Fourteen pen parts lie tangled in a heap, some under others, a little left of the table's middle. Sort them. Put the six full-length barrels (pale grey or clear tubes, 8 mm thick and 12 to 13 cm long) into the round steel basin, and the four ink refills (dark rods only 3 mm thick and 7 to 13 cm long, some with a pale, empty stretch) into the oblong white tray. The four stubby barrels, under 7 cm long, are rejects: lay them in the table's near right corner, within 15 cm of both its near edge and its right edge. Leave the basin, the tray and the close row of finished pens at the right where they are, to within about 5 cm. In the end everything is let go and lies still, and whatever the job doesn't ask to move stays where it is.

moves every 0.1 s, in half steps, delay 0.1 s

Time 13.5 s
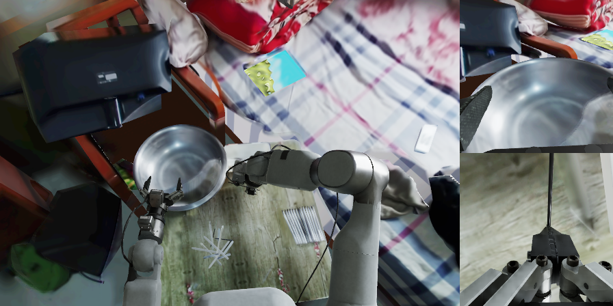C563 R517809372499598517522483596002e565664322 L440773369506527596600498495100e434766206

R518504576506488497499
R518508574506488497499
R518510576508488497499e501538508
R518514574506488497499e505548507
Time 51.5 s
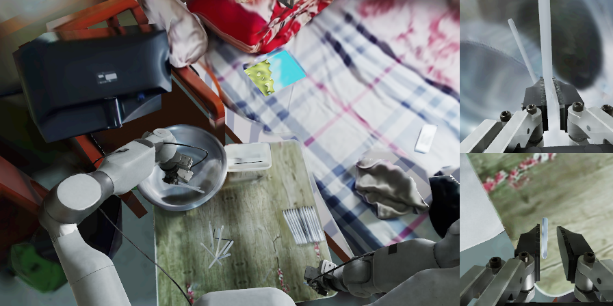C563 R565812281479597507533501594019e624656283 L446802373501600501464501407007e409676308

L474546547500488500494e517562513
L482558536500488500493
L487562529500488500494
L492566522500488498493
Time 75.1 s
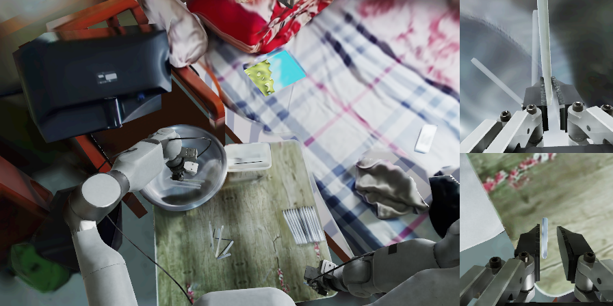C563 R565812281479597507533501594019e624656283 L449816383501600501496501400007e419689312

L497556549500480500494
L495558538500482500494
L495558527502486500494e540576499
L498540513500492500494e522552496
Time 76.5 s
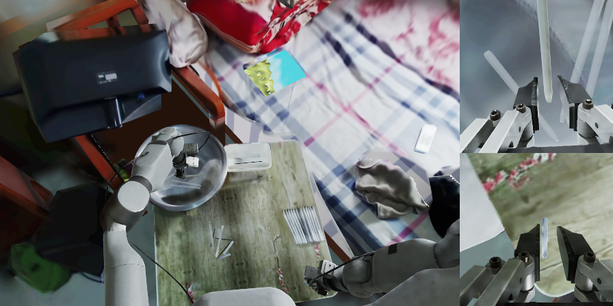C563 R565812281479597507533501594019e624656283 L449825389501600501507501400018e426700313

L505412493
L509400484
L520396474e438426485
L521396472e443432480
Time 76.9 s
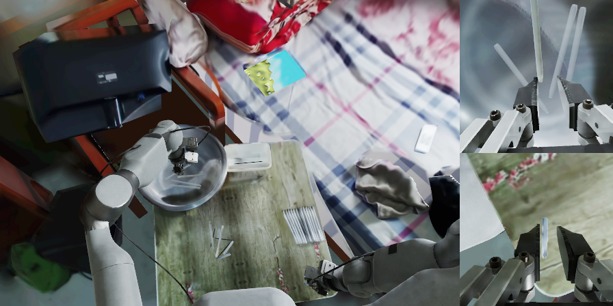C563 R565812281479597507533501594019e624656283 L450806385500600501508501400018e418689312

L519438482
L509478494
L499500496
L496500499
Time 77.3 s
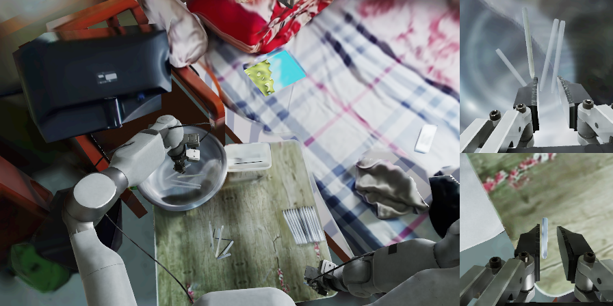C563 R565812281479597507533501594019e624656283 L452801384501600501507501400018e414684311

L496500499
L496500499
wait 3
L514498475500486500500
L525496449500474500500
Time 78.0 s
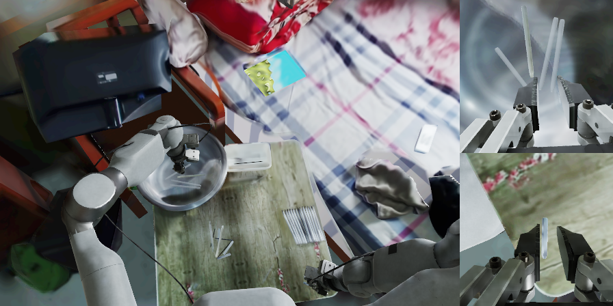C563 R565812281479597507533501594019e624656283 L452801381500600502515502401018e412682310

L542494431500472498500
L546492430499472496500
L540492432500472498500
L521490435501470506500e561380511
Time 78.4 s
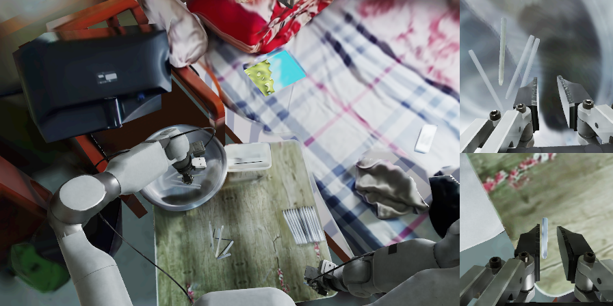C563 R565812281479597507533501594019e624656283 L461799368503600502538501407018e413671308

L518494432499472506500e556406504
L520496431499474504500
L524498432498472502500
L532498429498470500500e520464496
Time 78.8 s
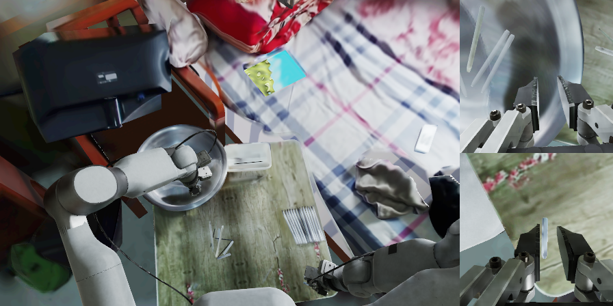C563 R565812281479597507533501594019e624656283 L465799357501600502556501417018e419659309

L532500431500472502500e522470498
L532504431500472502500
L536512428498472500500
L538516432498472498500e525492505
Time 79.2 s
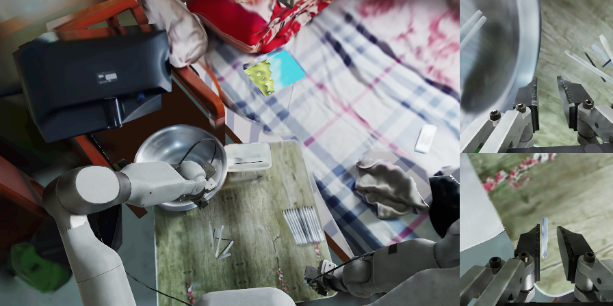C563 R565812281479597507533501594019e624656283 L471800344500600502573502432018e422655308

L537522434498472500500e528500509
L529526436498472502500
L533532435500470500500
L534536433498470498500
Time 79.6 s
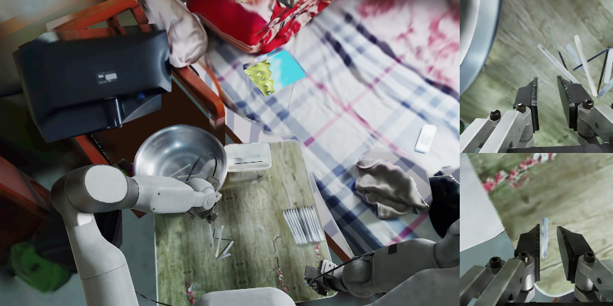C563 R565812281479597507533501594019e624656283 L477805331499600503588502453018e423659310

L531536437498474498500e471568509
L525532451498478500500e458578506
L528526452497480496500
L521514472497490496500
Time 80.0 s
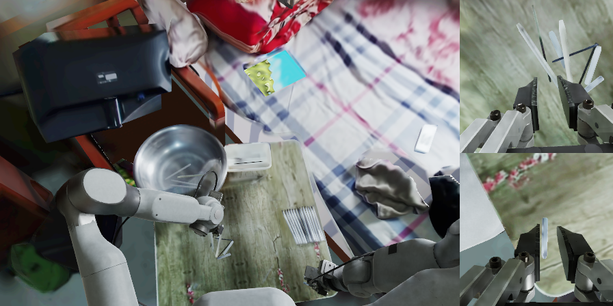C563 R565812281479597507533501594019e624656283 L481811323499600503594502466018e420668311

L510512478498492498500e471548497
L509512484500492500500e464558494
L516514477498492498500
L517510481
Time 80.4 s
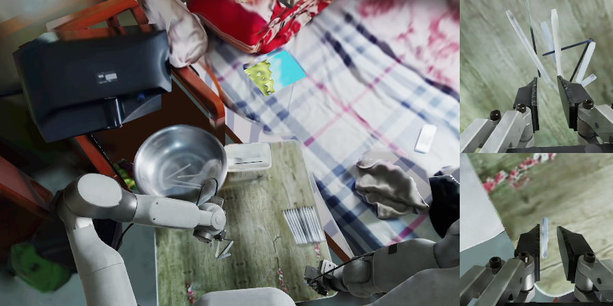C563 R565812281479597507533501594019e624656283 L483813319499600502596502471018e415677311

L510508486500496500500e483538495
L509508484500496500500e478546492
L513510481498494498500
L512510486500494498500
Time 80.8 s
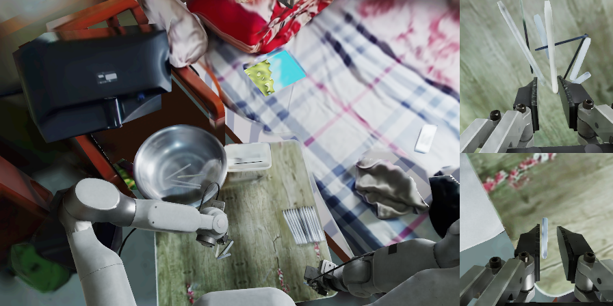C563 R565812281479597507533501594019e624656283 L484815317499600502597502474018e413682310

L507506493e491522496
L505502493e491516496
L504500497
hold
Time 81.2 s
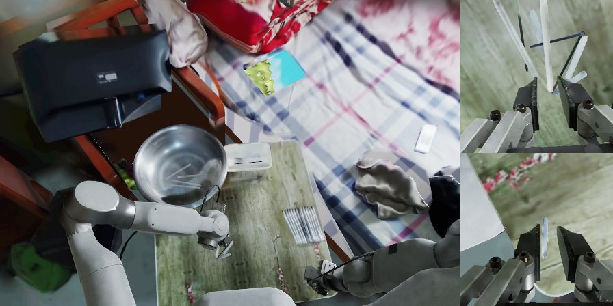C563 R565812281479597507533501594019e624656283 L485815316499600502597501475018e413686310

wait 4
L504524501
L507550505500496500500
L507562503e506566497
L504560501498494500500e499572492
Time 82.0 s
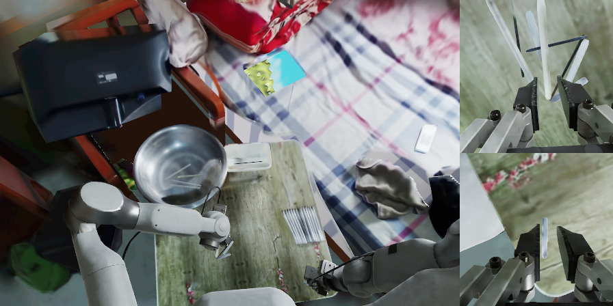C563 R565812281479597507533501594019e624656283 L486823317499600502597502476018e414690310

L504544497
L500530502
L503518504
L502512500e497522494
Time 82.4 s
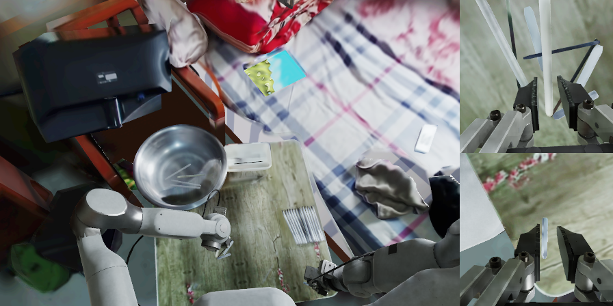C563 R565812281479597507533501594019e624656283 L486829317499600501598501479018e414698309

L502506500502502500481e495518493
L502502500500500500481
L502500500500500500489
L502500500500500500494
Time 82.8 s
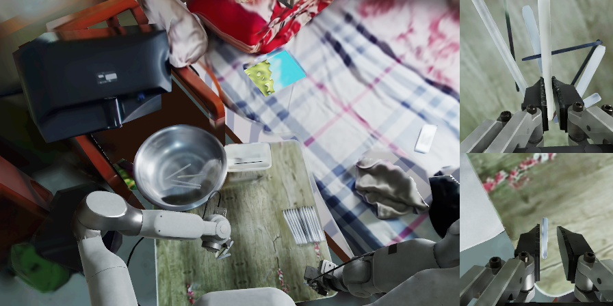C563 R565812281479597507533501594019e624656283 L486830317499600501598501478007e413700308

L502500500500500500494
L502500502500500500494
L502482500
L500462500
L501436504
L501422504e465476486
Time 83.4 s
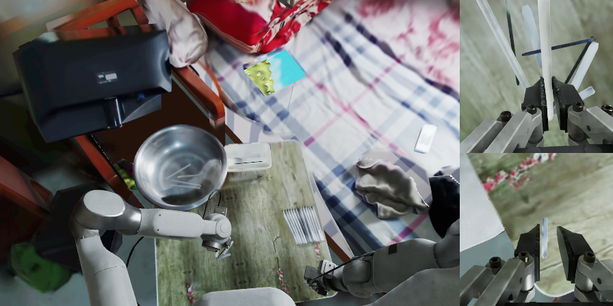C563 R565812281479597507533501594019e624656283 L485822316498600501598502479007e410697308

L503416504e462482483
L506418501
L506450501
L503480504e491498496
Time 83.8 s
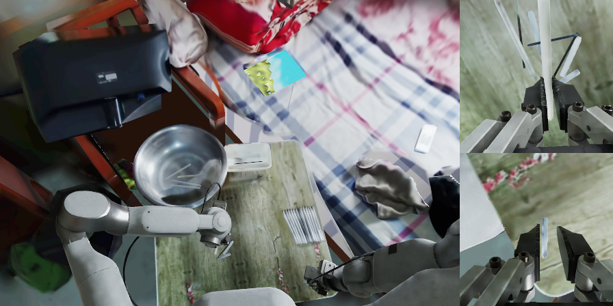C563 R565812281479597507533501594019e624656283 L486810317499600501598501478007e407693306

hold
hold
hold
hold
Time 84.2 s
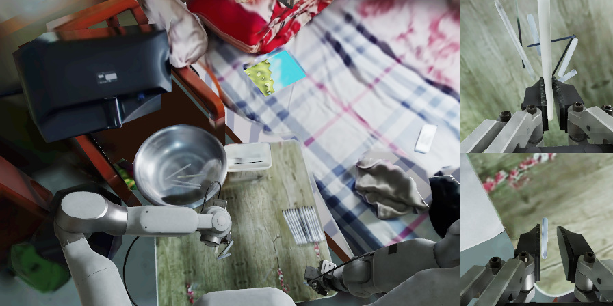C563 R565812281479597507533501594019e624656283 L486809317499600501598501479007e405692305

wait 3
L483486519500494500494
L466474537500488500494
L457468553502484500493
L457470553502482500494e458504471
L457472555502482500494e462514470
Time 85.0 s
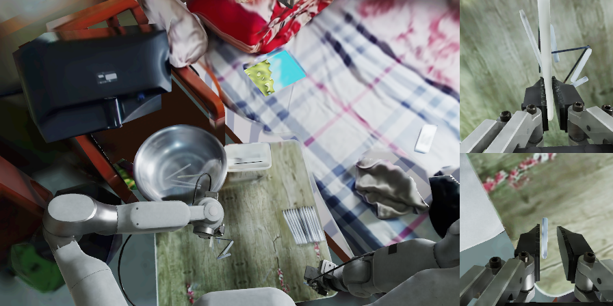C563 R565812281479597507533501594019e624656283 L477803326498600502599502489007e399690301

L463478554500482498493
L463482556500484500493
L461482562500484500493
L461484564500482500494e485510486
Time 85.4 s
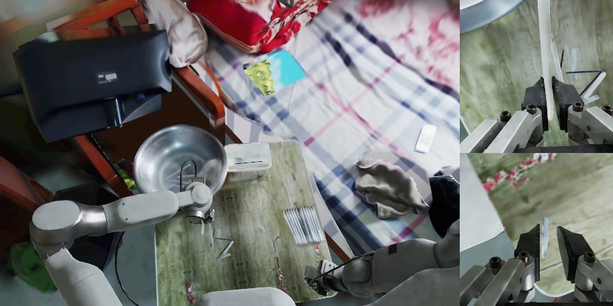C563 R565812281479597507533501594019e624656283 L469800336498600501600502500007e394691298

L462486568502482500493e490518488
L469496563500482498494
L467498563500482500494
L468502567500484500494
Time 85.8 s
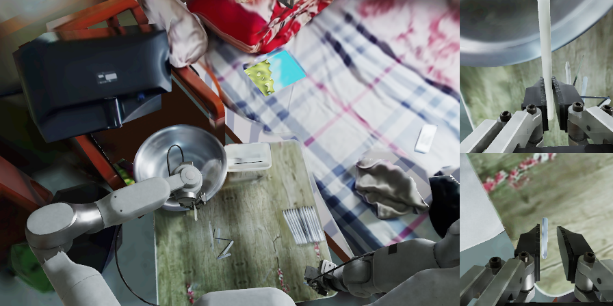C563 R565812281479597507533501594019e624656283 L463799347498600501599501510007e394693297

L474502566500484500494
L474506568500482500494e514528508
L476510568500484500494e516534507
L477520563500484498494
